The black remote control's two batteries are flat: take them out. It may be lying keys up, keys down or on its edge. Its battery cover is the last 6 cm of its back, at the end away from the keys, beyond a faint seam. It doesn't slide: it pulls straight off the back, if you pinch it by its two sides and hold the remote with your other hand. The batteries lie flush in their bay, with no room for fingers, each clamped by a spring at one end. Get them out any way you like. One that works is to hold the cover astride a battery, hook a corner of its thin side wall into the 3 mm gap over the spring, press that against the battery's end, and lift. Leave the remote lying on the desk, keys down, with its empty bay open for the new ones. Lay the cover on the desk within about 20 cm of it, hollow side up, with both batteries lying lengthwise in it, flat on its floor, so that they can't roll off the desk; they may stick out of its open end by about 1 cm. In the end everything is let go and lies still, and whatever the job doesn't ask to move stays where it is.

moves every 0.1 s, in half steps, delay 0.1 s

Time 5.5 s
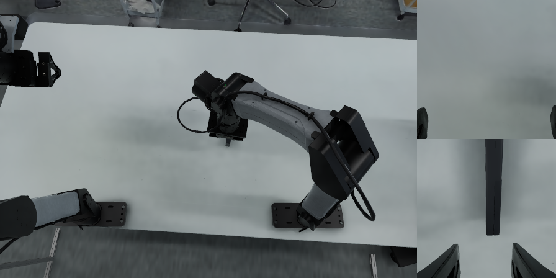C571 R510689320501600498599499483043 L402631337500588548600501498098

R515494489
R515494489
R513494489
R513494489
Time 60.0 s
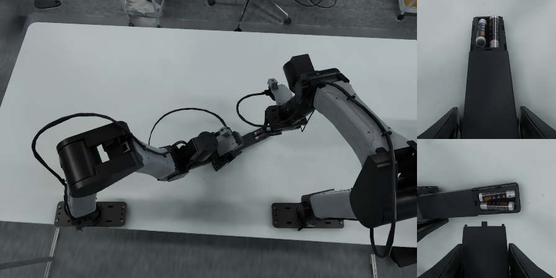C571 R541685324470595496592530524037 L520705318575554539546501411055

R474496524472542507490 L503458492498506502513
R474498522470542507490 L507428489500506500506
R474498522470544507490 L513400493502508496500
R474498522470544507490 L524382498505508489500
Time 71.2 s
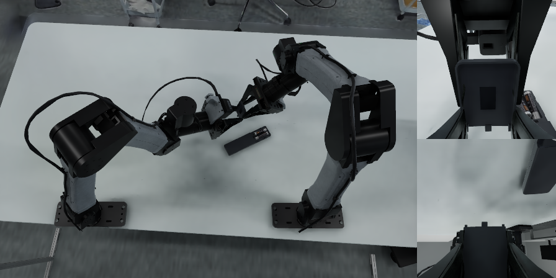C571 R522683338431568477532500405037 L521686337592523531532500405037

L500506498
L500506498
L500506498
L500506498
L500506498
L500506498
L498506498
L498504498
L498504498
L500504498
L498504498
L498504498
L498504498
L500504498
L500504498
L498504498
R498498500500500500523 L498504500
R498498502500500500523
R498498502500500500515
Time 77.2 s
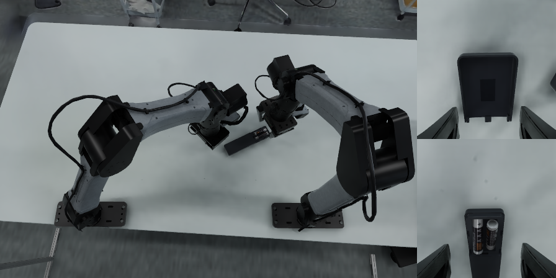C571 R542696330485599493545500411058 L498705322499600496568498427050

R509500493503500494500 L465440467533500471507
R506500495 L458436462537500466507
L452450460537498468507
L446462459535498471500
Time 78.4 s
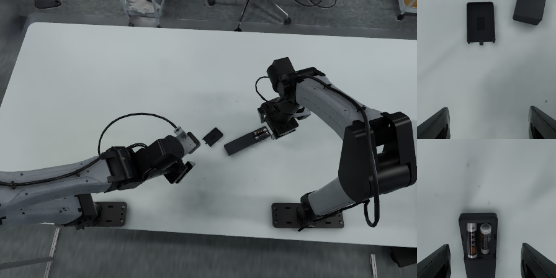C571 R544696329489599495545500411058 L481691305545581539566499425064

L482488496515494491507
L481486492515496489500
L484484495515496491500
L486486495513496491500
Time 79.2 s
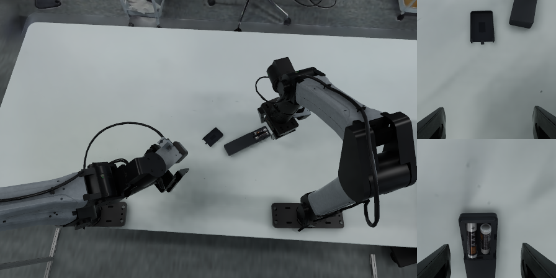C571 R544696329489599495545500411058 L477688301553571547567500425070

L495494507506494499500
L497494506504496500500
L498494504
L498494504
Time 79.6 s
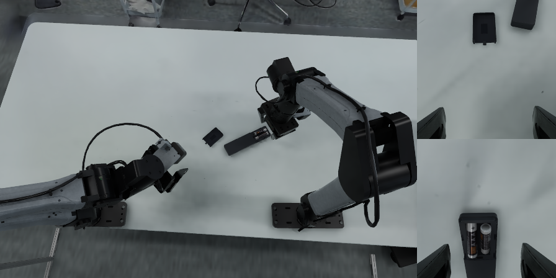C571 R544696329489599495545500411058 L476688301553570548567500426070

L498494504
L500494502
L500496502
hold
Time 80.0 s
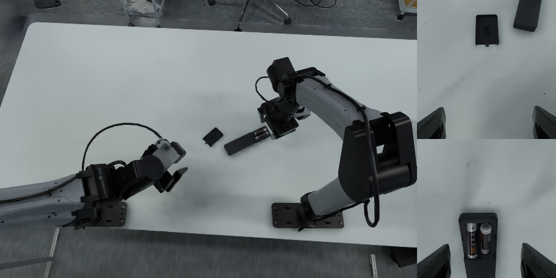C571 R544696329489599495545500411058 L476687301552569550568501427070

hold
hold
R502510502498504498462
R502518504496508496462
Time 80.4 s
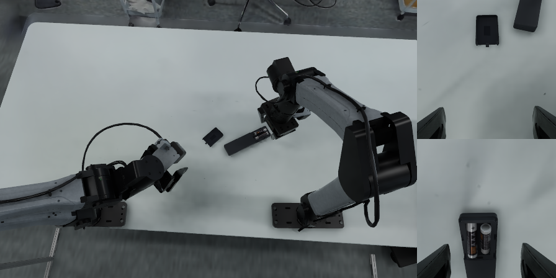C571 R544696329489599495545500411048 L476687301552569550568501427070

R504526504494506497481
R504534500489504495500
R506536495488502495500
R506534495488502495500
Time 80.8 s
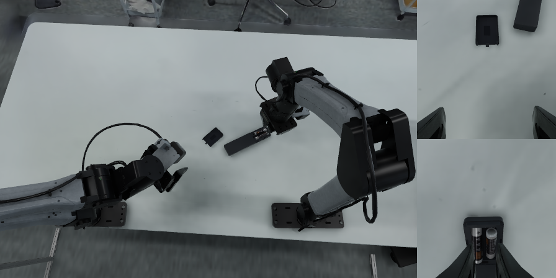C571 R543698330489599495544500410020 L476687301552569550568501427070

R506530495489502495500
R504526498491502495500
R504522498492502497500
R504518498494502497500
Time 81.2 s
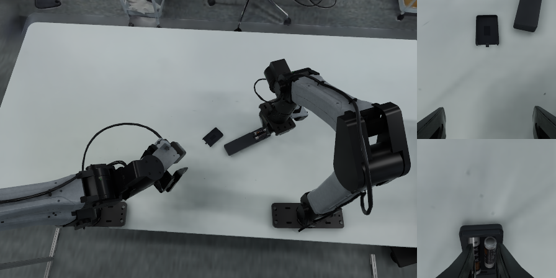C571 R543701330490599492543497410020 L476687301552569550568501427070

R504516498494502497500
R504514498494502497500
R504512498494500497488
R504512498496500496488
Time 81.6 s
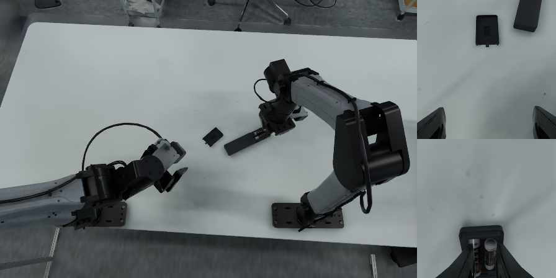C571 R543701330490599491543497410016 L476687301552569550568501427070

R504502500500500498495
R504494500
R504482500504502500500
R502472504508502501500
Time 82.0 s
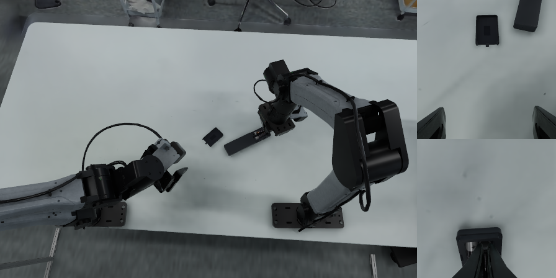C571 R544702329490599490543496410005 L476687301552569550568501427070

R502460504512502503500
R502450504514502503500
R474452500509494507500
R444462499501488510500
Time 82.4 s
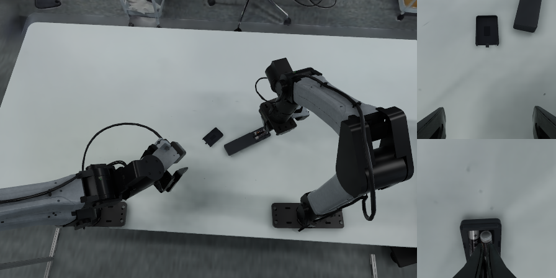C571 R543698329489599494543499410005 L476687301552569550568501427070

R424466507497484512500
R413474512497482514500
R410488508495482514500
R406494503493480515500
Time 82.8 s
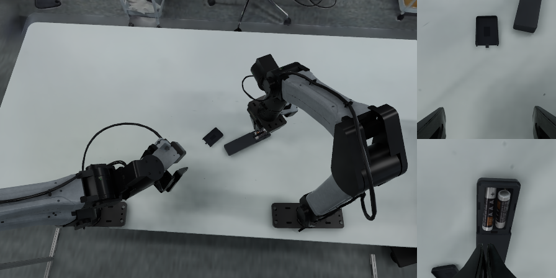C571 R533695329486599491552499415005 L476687301552569550568501427070

R428492503495488512500
R428490503493488515500
R426490505493486515500
R422490505495484514500
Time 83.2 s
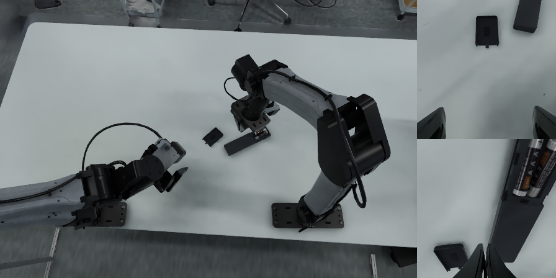C571 R521696328483598486560499420005 L476687301552569550568501427070

R430492500495486512500
R450490503497490510500
R462498503497494508500
R470504505497496508500
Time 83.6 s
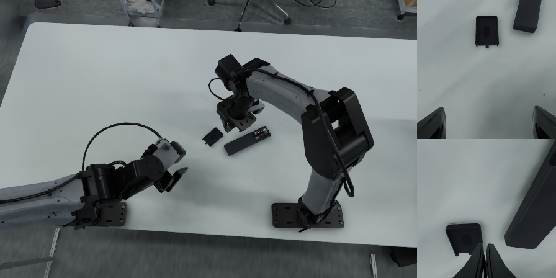C571 R512696328480596482565499424005 L476687301552569550568501427070

R472506505499496506500
R472504505499496508500
R473502509501496508500
R475502508501496508500
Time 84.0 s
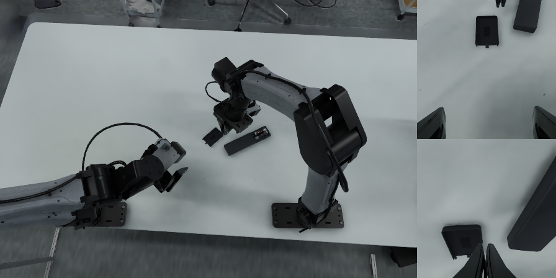C571 R510699327480596479566497425005 L476687301552569550568501427070

R475504508501496508500
R475502508501496508500
R479498508501496506500
R483494508503496506500
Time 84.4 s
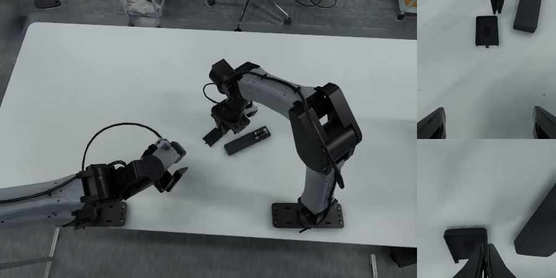C571 R508701327480595478567497426005 L476687301552569550568501427070

R485490509503498506500
R485488509503498506500
R487488509503498506500
R485488511503498506500
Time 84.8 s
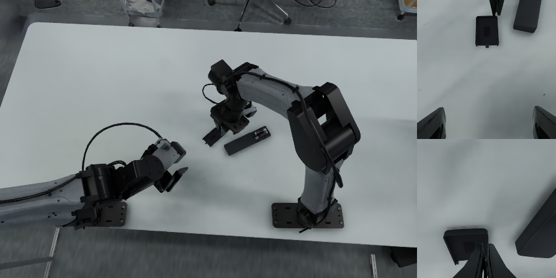C571 R508701327480595478567498426005 L476687301552569550568501427070

R489492507503498506500
R492496503
hold
hold
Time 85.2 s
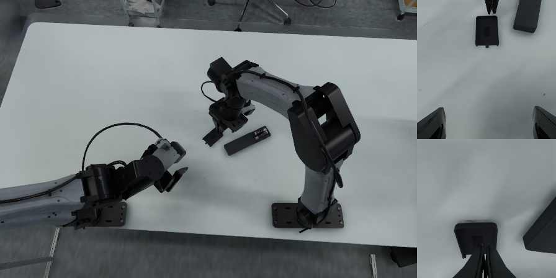C571 R506700328478595479568500426005 L476687301552569550568501427070

hold
hold
R528482501502504496500
R555462503503510494500
R579464507509514491508
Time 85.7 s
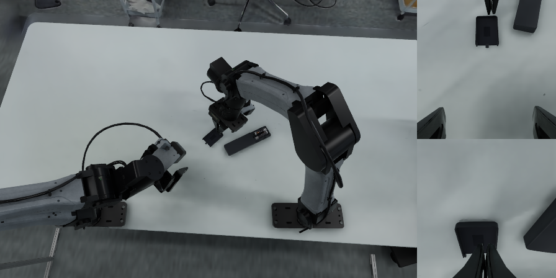C571 R507700328478595478568499427005 L476687301552569550568501427070

R597470509513518491508
R603488505513518487500
R605500502510518483506
R605502502510518483506
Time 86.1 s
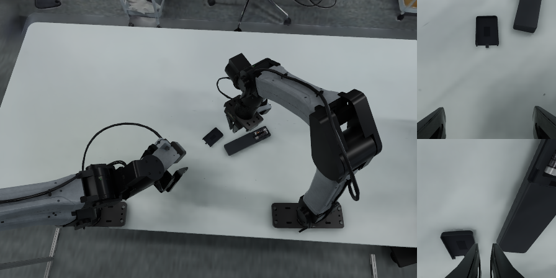C571 R518696328478596483562500421013 L476687301552569550568501427070

R599498505510516483500
R577496503511512487500
R566498500509510487507
R562500498507508487507
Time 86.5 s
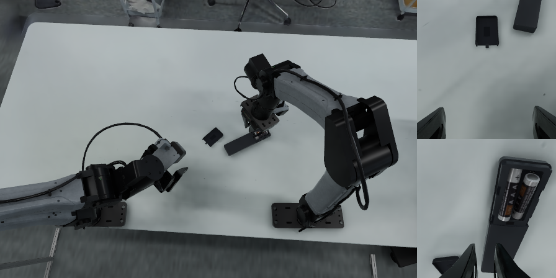C571 R529696329482598488556500417019 L476687301552569550568501427070

R562500498507510489500
R556498499507508489500
R550496495507508489500
R544496496505506489500
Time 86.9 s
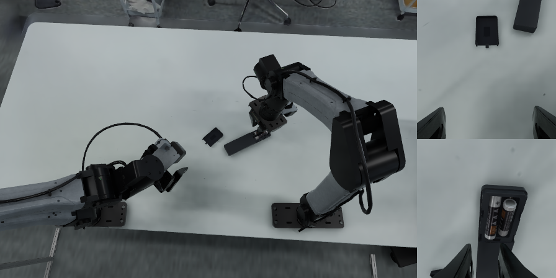C571 R535697330484598490553500415023 L476687301552569550568501427070

R544498496505506491500
R544498496505506491500
R544498494505506491500
R538498495505506491500
